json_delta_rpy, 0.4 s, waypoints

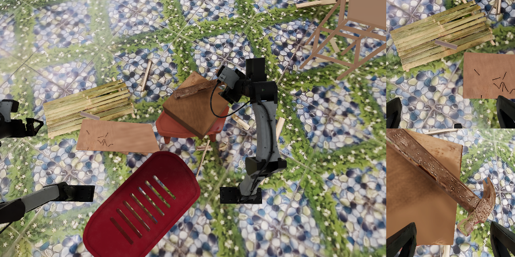R 449 -314 465, 46 44 -77, 84 -49 22, 77. L 274 466 474, 49 0 -87, 0 -100 1, 98. Camera 57 -181 1199, 27 0 -96, 1 -100 0

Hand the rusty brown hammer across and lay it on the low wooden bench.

{"right": {"position": {"x": 17.2, "y": 27.0, "z": 3.0}, "rotation": {"roll": -0.2, "pitch": -4.7, "yaw": 9.2}, "grip": 0.77}}
